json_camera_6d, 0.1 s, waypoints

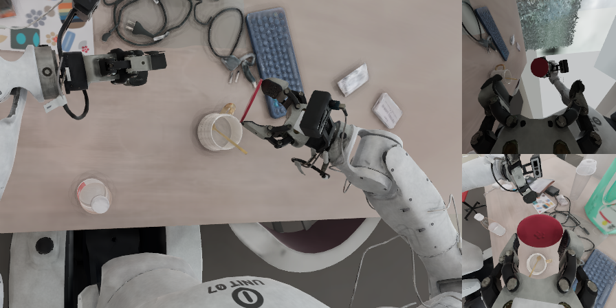R 42 -92 702, -90 -43 -4, 41 -88 24, 81. L -118 -146 628, 91 -18 37, 39 12 -91, 120. Camera 877, 42 5 -91
{"right": {"position": [0.042, -0.092, 0.702], "rotation": [0.141, -0.202, -0.969, 0.410, -0.879, 0.243], "gripper": 0.081}, "left": {"position": [-0.118, -0.146, 0.628], "rotation": [-0.119, -0.977, -0.178, 0.390, 0.119, -0.913], "gripper": 0.120}}

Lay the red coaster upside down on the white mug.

{"right": {"position": [0.021, -0.098, 0.686], "rotation": [0.175, -0.148, -0.973, 0.387, -0.899, 0.206], "gripper": 0.041}, "left": {"position": [-0.105, -0.141, 0.633], "rotation": [-0.107, -0.987, -0.122, 0.348, 0.078, -0.934], "gripper": 0.120}}
